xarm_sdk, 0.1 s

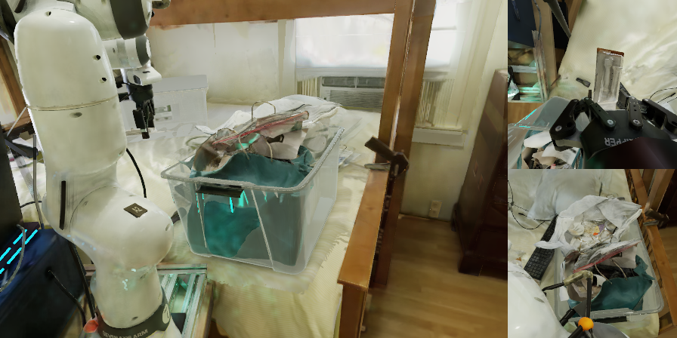R 558 126 309, 2 3 -100, 100 6 3, 61. Camera -411 -270 657, 89 6 -46, 3 -100 -6
arm.set_servo_cartesian([557.6, 126.3, 309.0, 178.6, -1.5, 93.4])
arm.set_gripper_position(613)

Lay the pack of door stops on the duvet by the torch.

arm.set_servo_cartesian([553.3, 124.5, 268.9, 177.6, -0.3, 92.5])
arm.set_gripper_position(211)
